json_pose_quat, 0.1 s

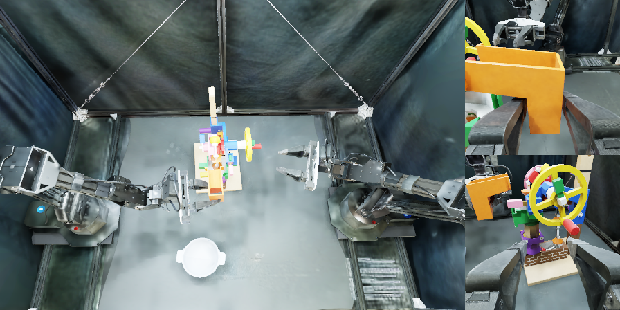R 113 -176 221, 20 98 -2, 98 -20 2, 44. L 14 24 208, 7 -100 -2, -100 -7 -3, 32. Camera -251 -6 1043, 43 -2 -90, -2 -100 2
{"right": {"position": [0.113, -0.176, 0.221], "rotation": [0.439, -0.548, -0.457, -0.546], "gripper": 0.044}, "left": {"position": [0.014, 0.024, 0.208], "rotation": [0.470, 0.514, -0.495, 0.520], "gripper": 0.032}}

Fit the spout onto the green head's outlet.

{"right": {"position": [0.114, -0.176, 0.221], "gripper": 0.045}, "left": {"position": [0.018, 0.019, 0.191], "rotation": [0.472, 0.516, -0.493, 0.517], "gripper": 0.020}}
